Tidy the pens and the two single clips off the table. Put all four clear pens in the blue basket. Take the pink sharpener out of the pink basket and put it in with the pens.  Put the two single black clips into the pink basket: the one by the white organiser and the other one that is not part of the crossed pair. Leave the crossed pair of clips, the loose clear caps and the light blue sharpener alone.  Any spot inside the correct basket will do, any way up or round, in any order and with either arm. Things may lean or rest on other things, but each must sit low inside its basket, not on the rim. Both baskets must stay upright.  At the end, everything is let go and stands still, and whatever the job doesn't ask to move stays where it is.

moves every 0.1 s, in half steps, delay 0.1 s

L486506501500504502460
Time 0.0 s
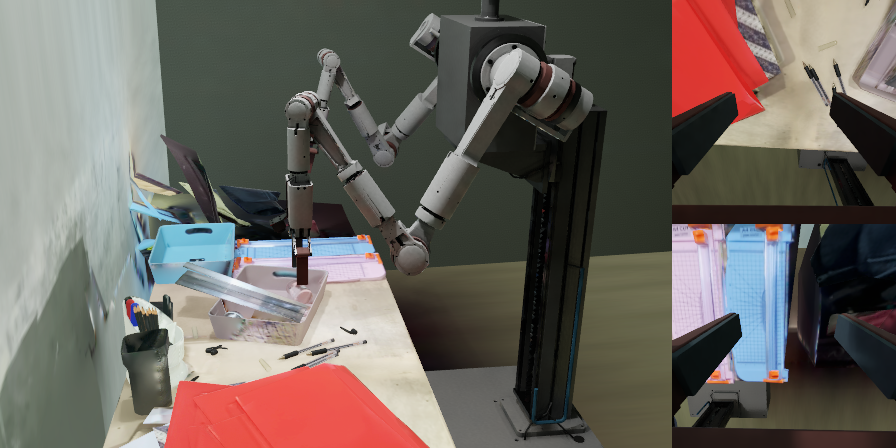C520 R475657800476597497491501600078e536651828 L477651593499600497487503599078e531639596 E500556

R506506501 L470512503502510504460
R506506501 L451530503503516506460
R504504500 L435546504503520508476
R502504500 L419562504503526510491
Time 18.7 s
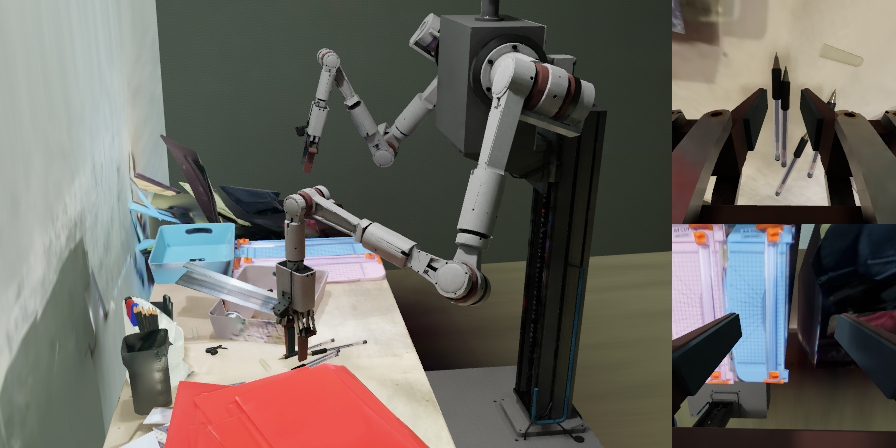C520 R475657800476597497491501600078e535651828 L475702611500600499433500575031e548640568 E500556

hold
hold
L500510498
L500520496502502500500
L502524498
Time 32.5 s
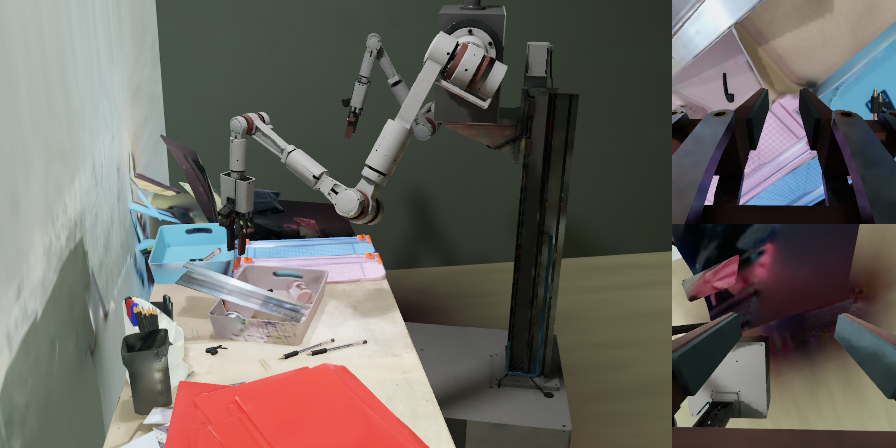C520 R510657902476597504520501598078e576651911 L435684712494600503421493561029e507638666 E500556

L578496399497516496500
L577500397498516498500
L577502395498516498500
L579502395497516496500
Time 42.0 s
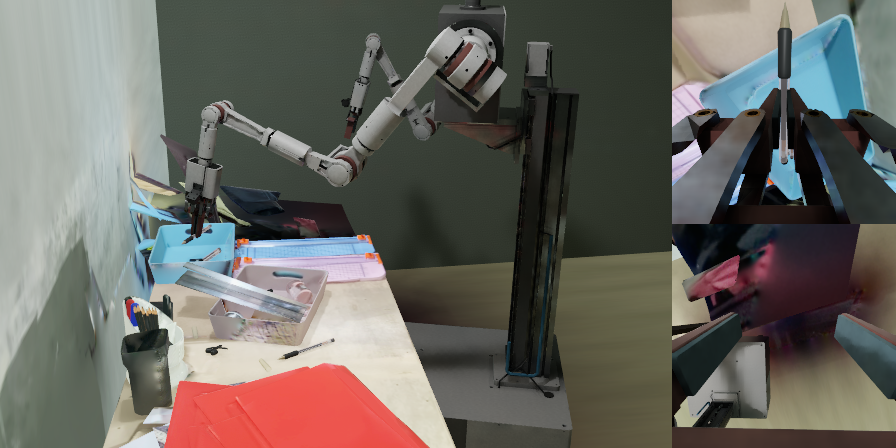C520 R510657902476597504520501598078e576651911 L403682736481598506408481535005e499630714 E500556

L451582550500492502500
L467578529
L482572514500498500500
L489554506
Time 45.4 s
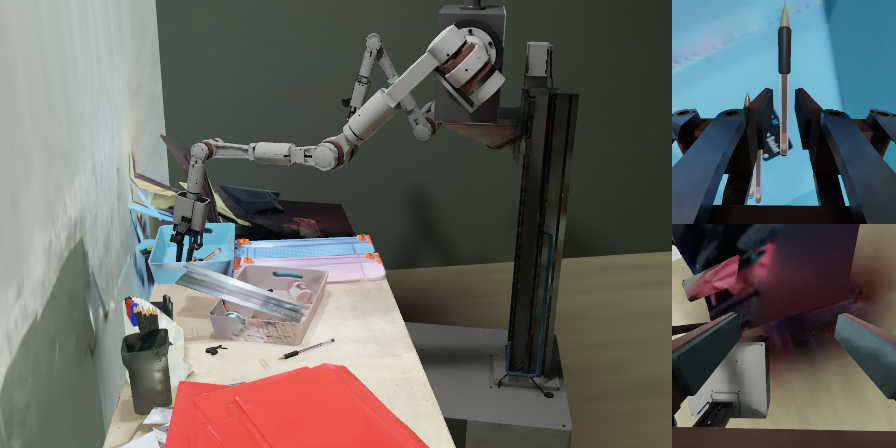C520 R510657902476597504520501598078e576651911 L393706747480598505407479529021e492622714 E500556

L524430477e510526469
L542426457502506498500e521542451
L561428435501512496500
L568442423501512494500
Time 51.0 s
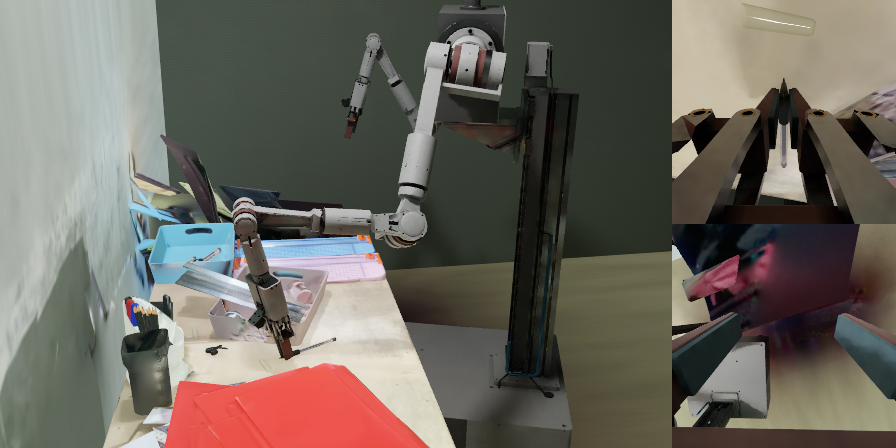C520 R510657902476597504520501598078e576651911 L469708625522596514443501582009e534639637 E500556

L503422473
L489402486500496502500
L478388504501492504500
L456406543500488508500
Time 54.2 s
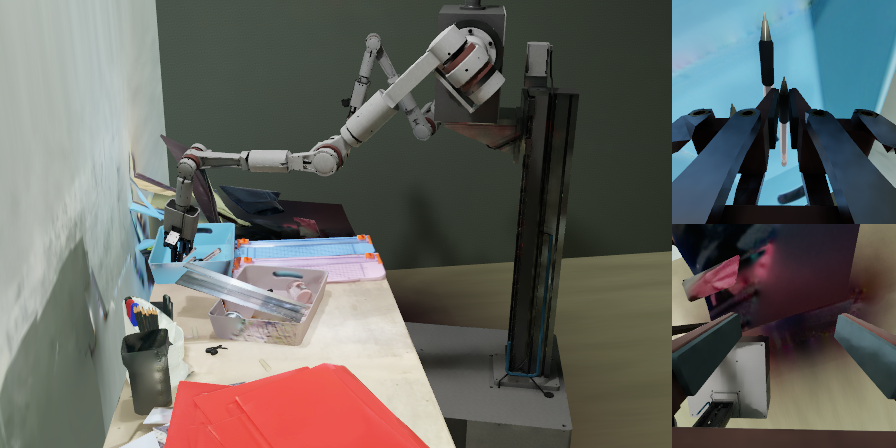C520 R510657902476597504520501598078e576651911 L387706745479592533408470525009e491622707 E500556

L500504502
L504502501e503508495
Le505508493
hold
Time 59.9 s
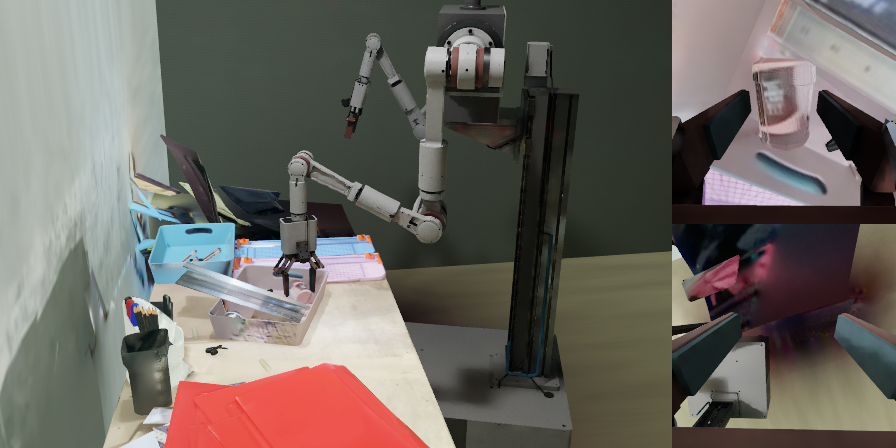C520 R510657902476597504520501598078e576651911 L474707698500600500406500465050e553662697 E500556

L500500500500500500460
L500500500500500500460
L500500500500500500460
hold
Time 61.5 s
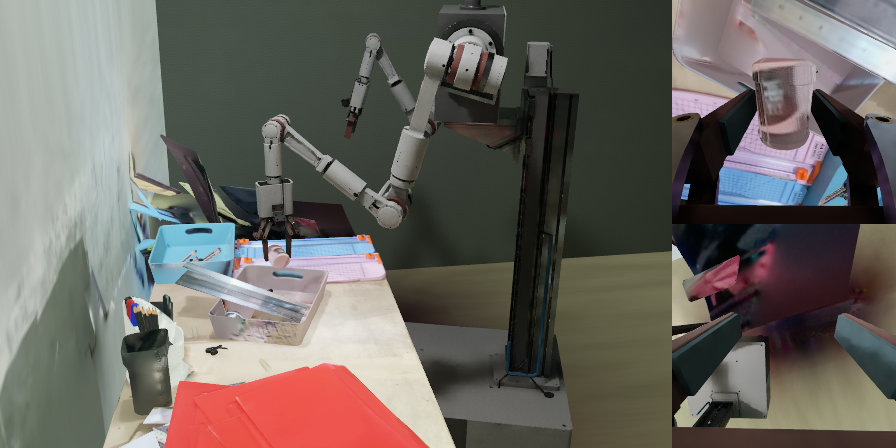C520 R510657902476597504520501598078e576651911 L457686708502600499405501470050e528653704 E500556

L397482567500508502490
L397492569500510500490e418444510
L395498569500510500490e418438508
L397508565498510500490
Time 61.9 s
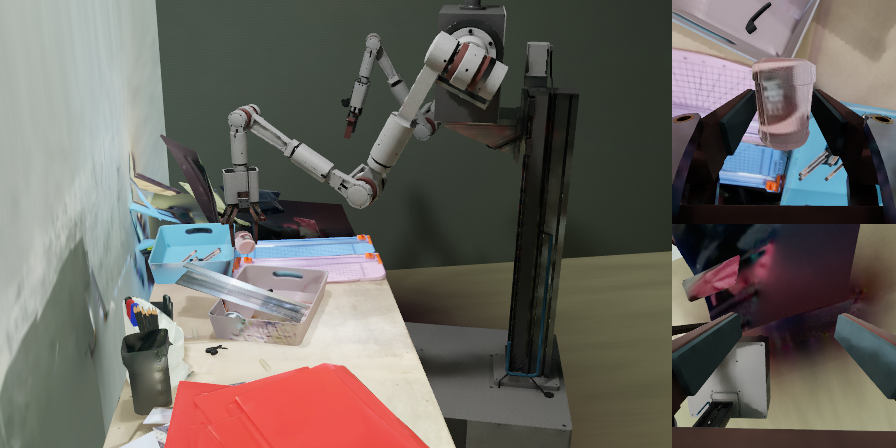C520 R510657902476597504520501598078e576651911 L435683724501600500403501477050e510641709 E500556

L399516567498510502490
L415536557500508500490
L430552546500506500490
L458560526
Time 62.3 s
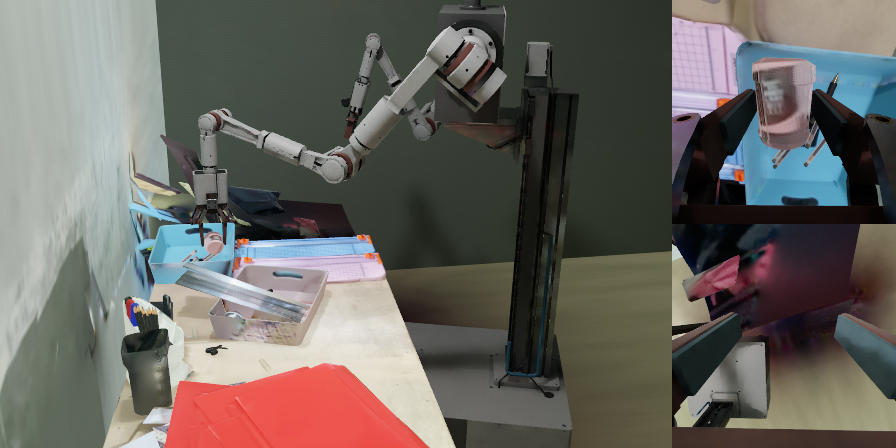C520 R510657902476597504520501598078e576651911 L413692738500600500401500483050e496628712 E500556

L482564512e484484491
L495552505e491494485
L501542496
L500534498
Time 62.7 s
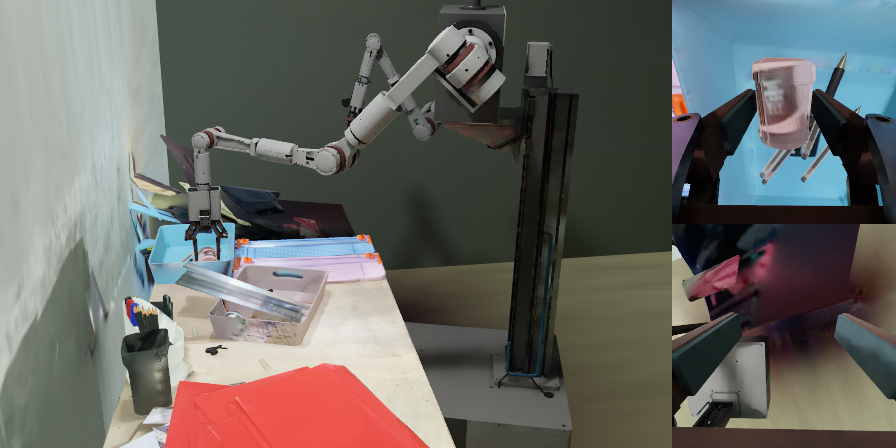C520 R510657902476597504520501598078e576651911 L410702740500600500401500485050e493624712 E500556

L502526500
L502512500
hold
hold
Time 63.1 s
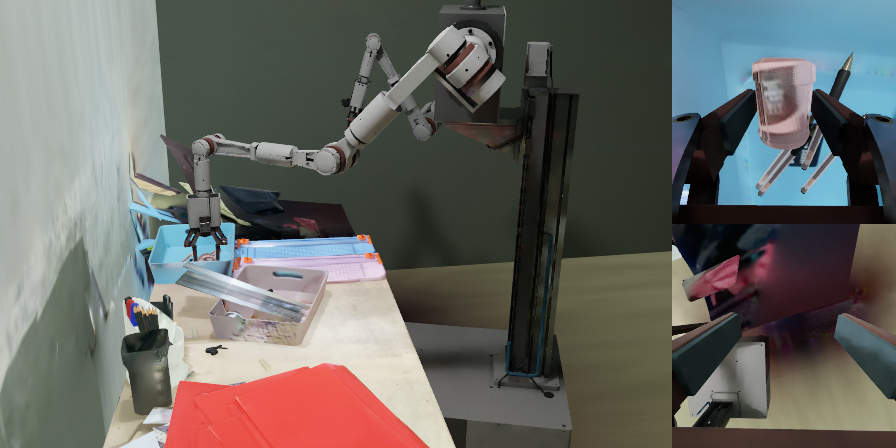C520 R510657902476597504520501598078e576651911 L410706740499600500401499484050e493624712 E500556

hold
L500500500500502500514
L500500500500502500508
L500486500500500500507
L500470500
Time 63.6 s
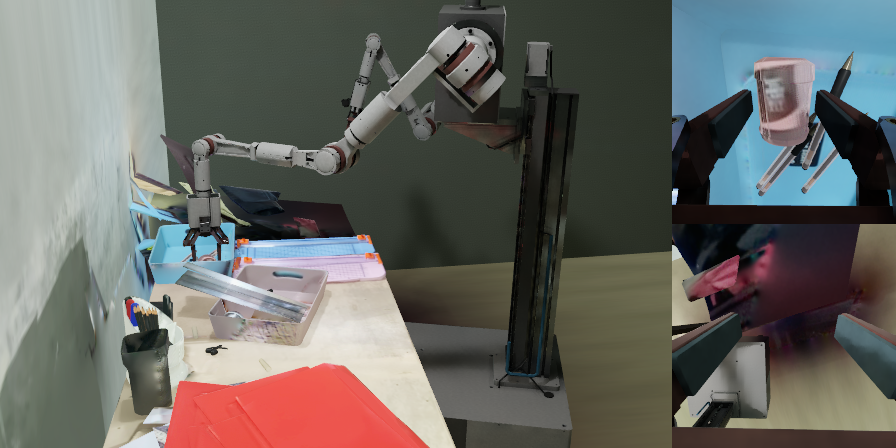C520 R510657902476597504520501598078e576651911 L410705740500600499401500485057e493624712 E500556

L500448500
L500430500
L515412495e498504482
L533402490e506514478
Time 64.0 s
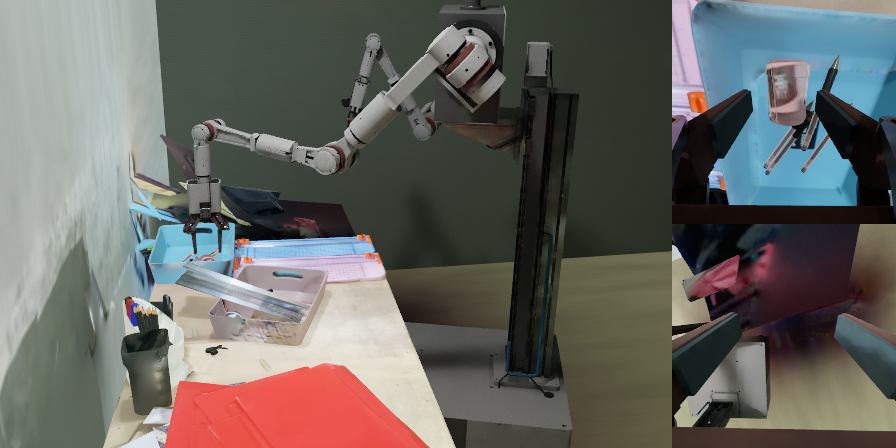C520 R510657902476597504520501598078e576651911 L412690740500600500401500485057e493625711 E500556

L542416484
L551436482
L546454485
L538464488
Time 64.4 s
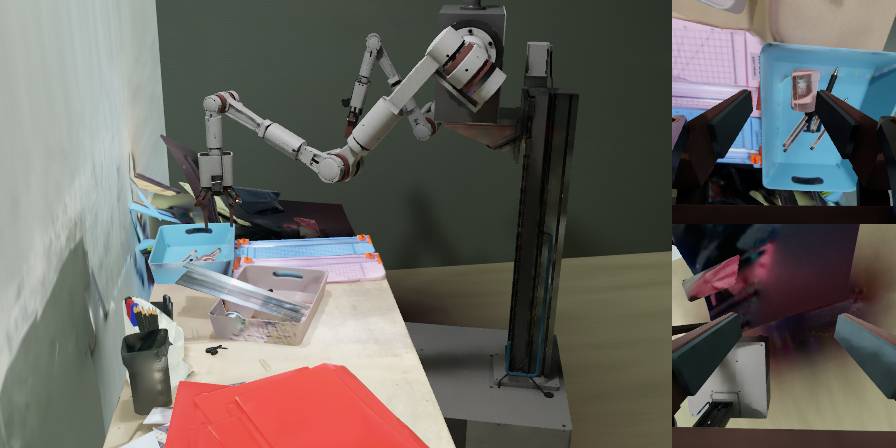C520 R510657902476597504520501598078e576651911 L422675737500600500401500485057e496629709 E500556

L529476490
L519486494
L510494498e500502488
Le496500489
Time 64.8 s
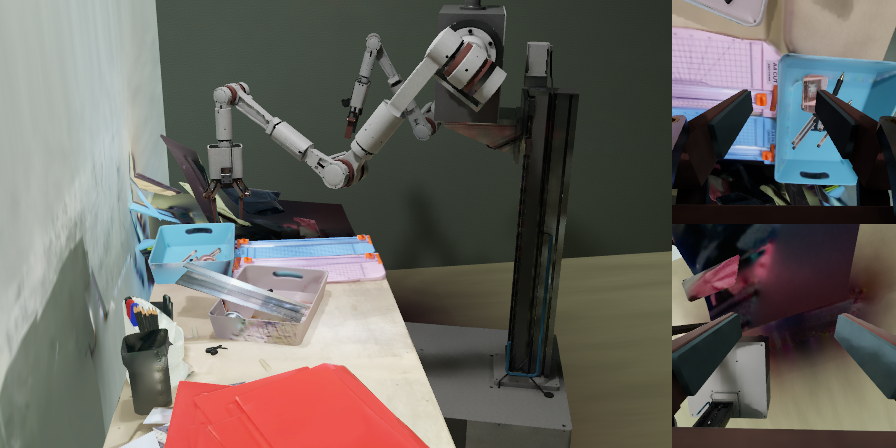C520 R510657902476597504520501598078e576651911 L427671735500600500401500485057e498631708 E500556

hold
hold
hold
hold
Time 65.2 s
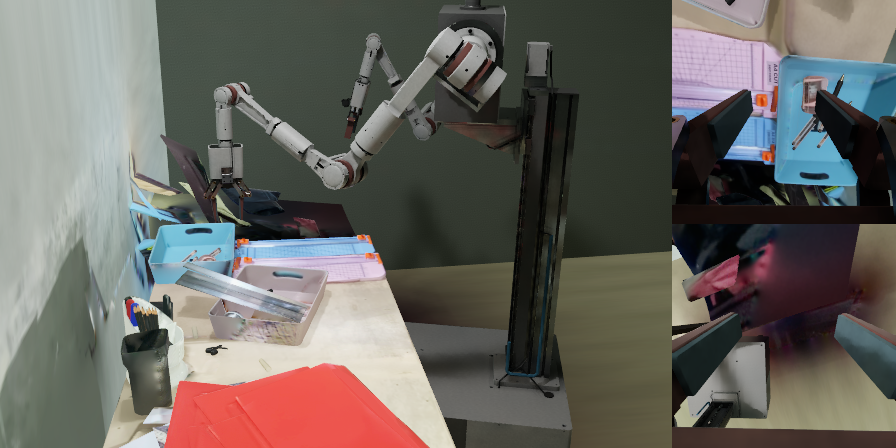C520 R510657902476597504520501598078e576651911 L427671735500600500401500485057e498631707 E500556

hold
hold
hold
hold
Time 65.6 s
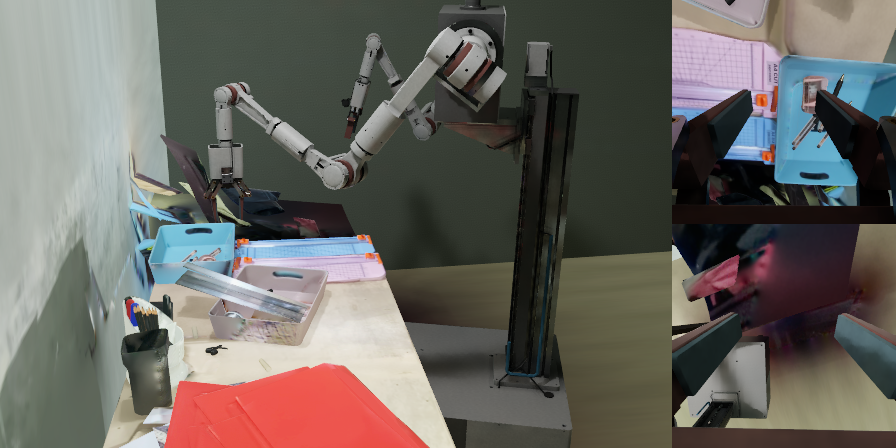C520 R510657902476597504520501598078e576651911 L427671735500600500401500485057e498631707 E500556

hold
hold
hold
hold
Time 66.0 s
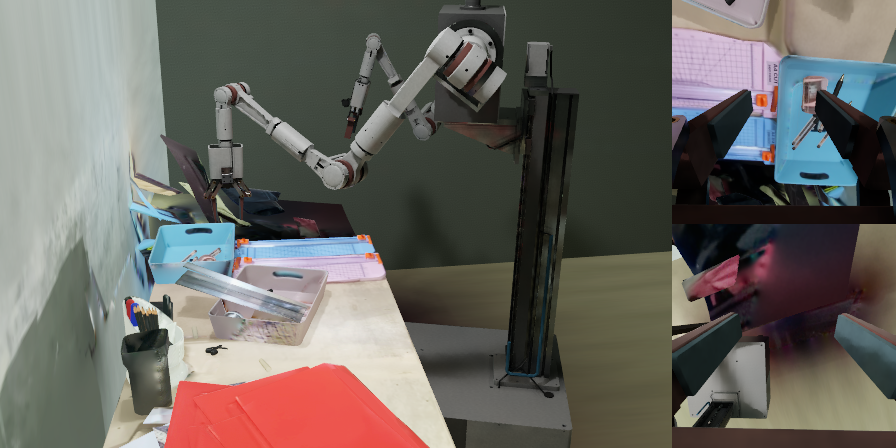C520 R510657902476597504520501598078e576651911 L427671735500600500401500485057e498631706 E500556

hold
hold
hold
hold
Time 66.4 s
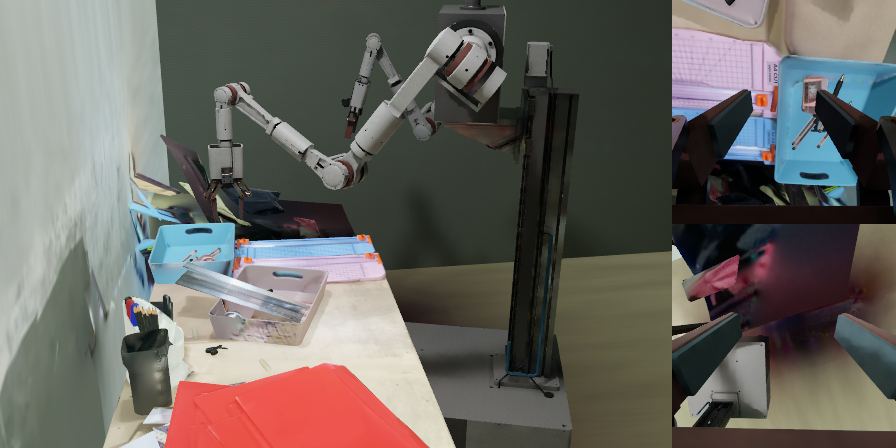C520 R510657902476597504520501598078e576651911 L427671735500600500401500485057e498631706 E500556

done
